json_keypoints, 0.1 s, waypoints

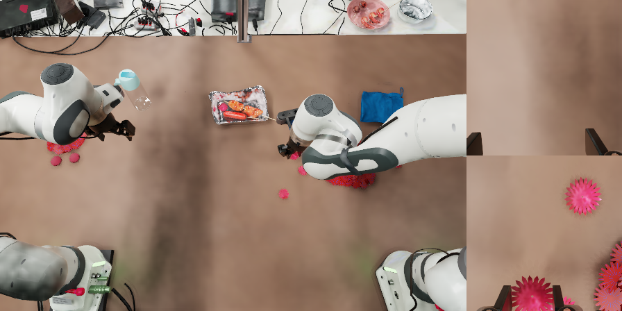R 393 -181 69, 1 1 -100, 24 -97 -1, 37. L 400 416 181, 0 0 -100, 1 -100 0, 87. Camera -2 4 1070, 36 3 -93, 2 -100 -2
{"right": {"points": [391.7, -182.3, 189.4, 386.4, -153.2, 69.6, 400.1, -209.0, 69.2]}, "left": {"points": [399.7, 415.6, 301.4, 400.7, 362.3, 181.3, 399.2, 469.6, 181.6]}}

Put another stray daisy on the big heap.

{"right": {"points": [398.4, -254.2, 212.4, 395.4, -244.7, 92.4, 400.7, -264.0, 92.4]}, "left": {"points": [400.1, 415.9, 301.4, 400.9, 361.9, 181.4, 398.8, 469.8, 181.4]}}
